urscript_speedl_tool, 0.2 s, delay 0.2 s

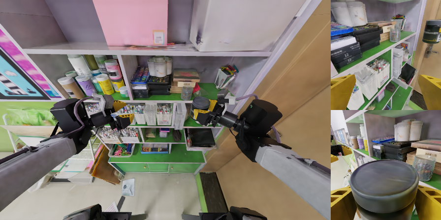R 159 265 310, -75 2 67, 67 2 75, 72. L -172 288 316, 78 8 62, 62 2 -78, 90. Camera 610, 1 67 74, 100 -1 0

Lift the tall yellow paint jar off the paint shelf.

speedl(in_tool([0.005, 0.093, -0.007, -0.43, 0.00, 0.00]), a=5) # right
rq_move(97) # right
speedl(in_tool([0.003, -0.113, -0.028, 0.40, 0.05, -0.03]), a=5) # left
rq_move(38) # left
